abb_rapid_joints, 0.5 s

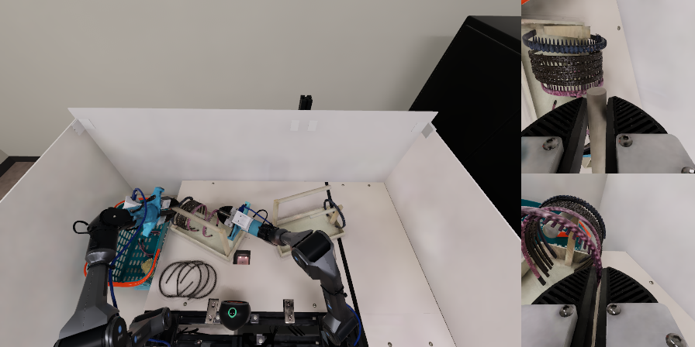R joints 36 122 -59 -32 -54 -1, 385 125 122, 47 87 -12, 86 -42 31, 4. L joints 17 71 -63 -35 57 -34, 334 274 242, 63 -31 -72, 64 -31 70, 17. Camera -61 -38 923, 64 0 -77, 1 -100 1
T_ROB_R: MoveAbsJ [35.6,121.7,-59.4,-31.8,-54.1,-1.0], vmax, fine, tool0;
T_ROB_R: g_MoveTo 3.5;
T_ROB_L: MoveAbsJ [16.8,70.8,-63.1,-35.5,57.5,-34.2], vmax, fine, tool0;
T_ROB_L: g_MoveTo 16.9;

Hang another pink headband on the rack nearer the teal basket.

T_ROB_R: MoveAbsJ [39.2,122.7,-64.4,-27.3,-47.2,-1.8], vmax, fine, tool0;
T_ROB_R: g_MoveTo 0.0;
T_ROB_L: g_MoveTo 0.0;
